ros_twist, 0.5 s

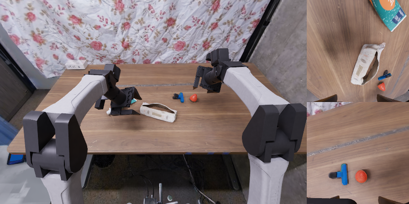R 562 -213 137, 67 4 -74, -17 -97 -20, 73. L 458 99 137, 27 -35 -90, 95 -8 32, 74. Camera 17 30 634, 68 0 -73, -1 -100 -1

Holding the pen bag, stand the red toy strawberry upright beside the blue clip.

finished: true
